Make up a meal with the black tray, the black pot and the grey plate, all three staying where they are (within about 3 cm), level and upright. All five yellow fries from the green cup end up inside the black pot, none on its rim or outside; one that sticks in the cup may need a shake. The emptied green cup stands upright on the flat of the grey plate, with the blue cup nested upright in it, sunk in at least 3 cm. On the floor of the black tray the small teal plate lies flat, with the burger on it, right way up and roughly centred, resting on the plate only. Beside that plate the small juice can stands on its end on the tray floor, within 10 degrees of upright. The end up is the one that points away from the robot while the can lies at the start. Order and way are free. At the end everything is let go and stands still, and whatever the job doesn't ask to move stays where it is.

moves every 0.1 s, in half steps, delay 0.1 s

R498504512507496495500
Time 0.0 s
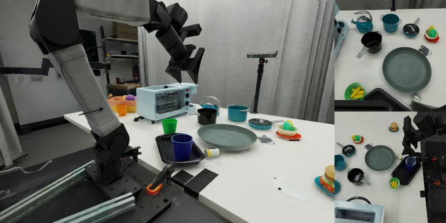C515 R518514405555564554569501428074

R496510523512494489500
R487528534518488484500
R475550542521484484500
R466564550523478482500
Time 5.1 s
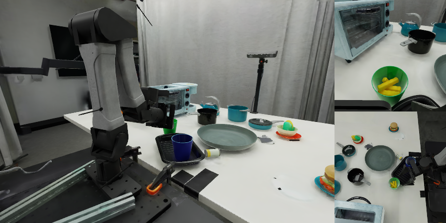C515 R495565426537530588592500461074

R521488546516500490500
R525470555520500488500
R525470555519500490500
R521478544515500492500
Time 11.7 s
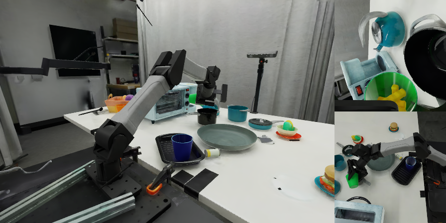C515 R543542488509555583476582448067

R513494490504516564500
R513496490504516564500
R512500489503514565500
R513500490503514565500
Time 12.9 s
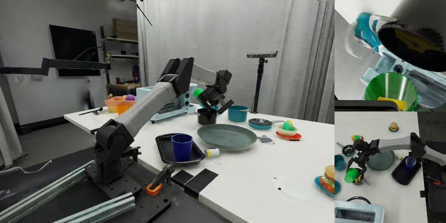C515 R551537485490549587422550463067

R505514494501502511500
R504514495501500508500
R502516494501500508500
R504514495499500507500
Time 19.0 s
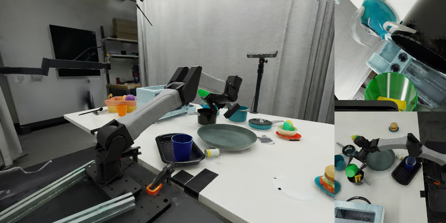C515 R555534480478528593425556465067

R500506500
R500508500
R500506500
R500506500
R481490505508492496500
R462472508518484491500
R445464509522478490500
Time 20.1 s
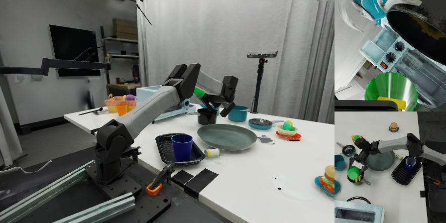C515 R548531480467520592430561462067

R551520454
R524510486
R482516524
R446518559495498506500
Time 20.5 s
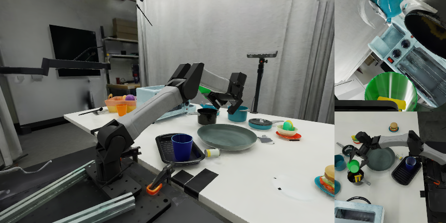C515 R554527473469517594433566466067

R439514564495498506500
R478516529
R530514483
R572522448500510497500
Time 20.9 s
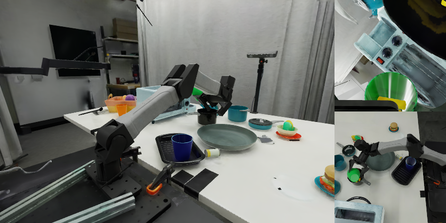C515 R544531481463518591433562460067

R577524445500510497500
R533512483
R477512530
R434510567495494506500
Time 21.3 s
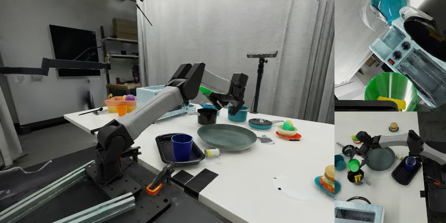C515 R556528472471517594432566467067

R431508570495496506500
R476512529
R532520480
R576528446498510499500
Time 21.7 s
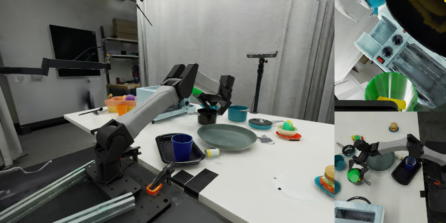C515 R543530481463518591433563461067

R579528443498510499500
R533518483
R476518529
R432516566495494506500
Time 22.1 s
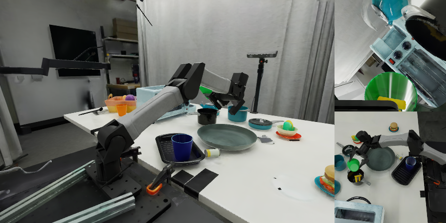C515 R556527472471517594432566467067

R431512567495494506500
R472510534
R522510492
R554516467499510502500
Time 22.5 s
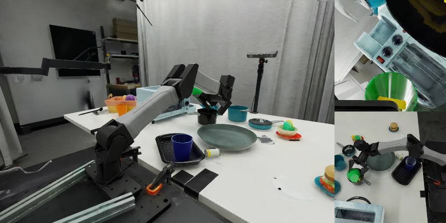C515 R543530481463518591433563460067

R563520459499510502500
R549524466499506502500
R527528481
R512534489
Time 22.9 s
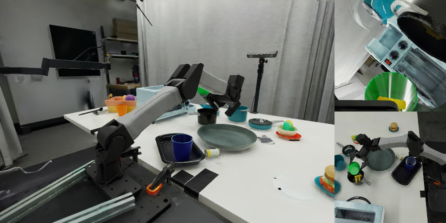C515 R553529474469518594431564465067

R501542498496496505500
R502534501495498506500
R503524503495498503500
R505524504
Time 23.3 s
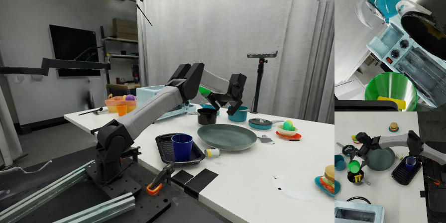C515 R554528473469517593432565465067

R505528504
R505540504495500506500
R503550503492500509500
R505552504492500509500
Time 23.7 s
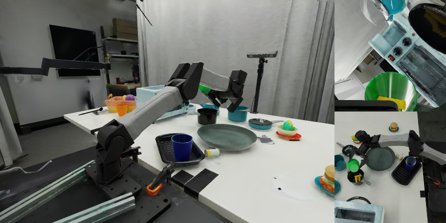C515 R554524473468517593434567466067

R505548504494500508500
R503536503495500506500
R502512501
R500488500
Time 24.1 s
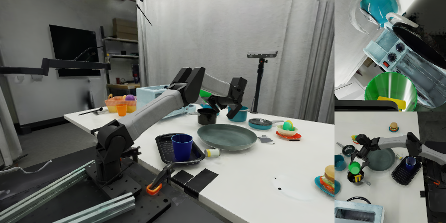C515 R554533473467519593430561463067

R500480500504500495500
R500480500504500495500
R500480500504500495500
R500482500504500495500
R500482500504502495500
R500482500
R500484500
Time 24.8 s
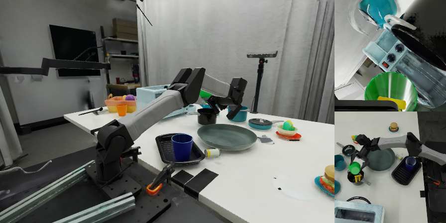C515 R554533473467519593431562463067

R500488500
R500492500
R500496500
hold
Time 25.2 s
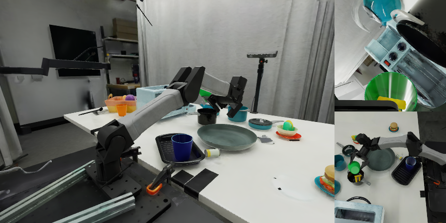C515 R554531473468518593432564464067

R502504501
R502506501
R502504501
R502504501
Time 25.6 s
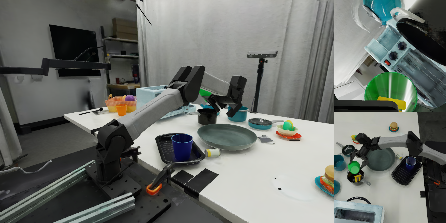C515 R554530473468518593432563464067

R500504500
hold
hold
hold
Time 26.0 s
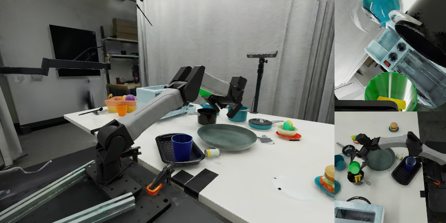C515 R554531473468519593431563464067

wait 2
R494488508509502486500
R484478516519506474500
R475468524526510462500
R469456531534512453500
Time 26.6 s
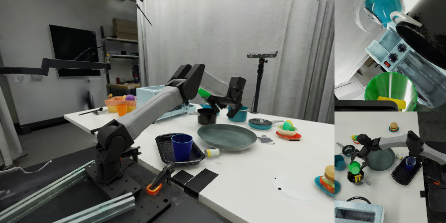C515 R553532473471518594433566467067

R471450535539512450500
R473448532541514448500
R479458525541518451500
R485466518541522454500
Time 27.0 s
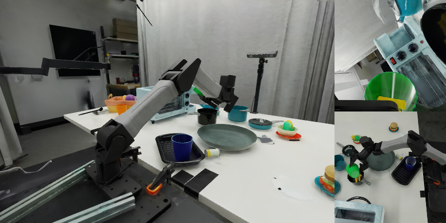C515 R548527477479509597448583481067

R490472512542526457500
R491474511543528458500
R494470508543532461500
R495466506546534463500
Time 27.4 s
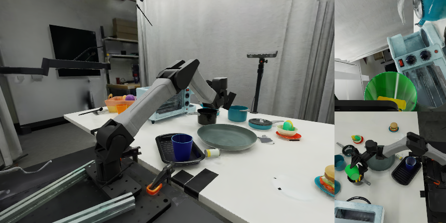C515 R545526479491495599464593501067

R496466507547536466500
R499470507547536472500
R498490509538530480500
R499518510529526487500
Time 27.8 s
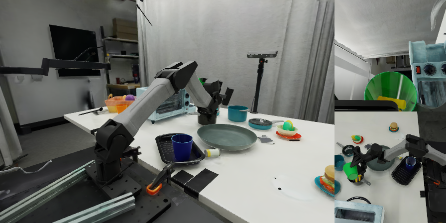C515 R544518479504474596482595526067

R501548511519520495500
R505568512509516502500
R507570511502510504500
R506558508497506503500
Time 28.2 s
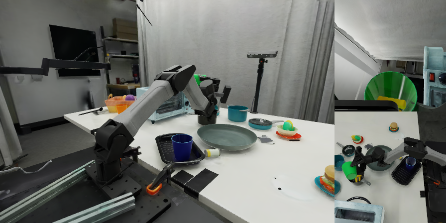C515 R543516480510462592489591539067

R505550507
R504552508
R504554508495502503500
R504550508495502503500
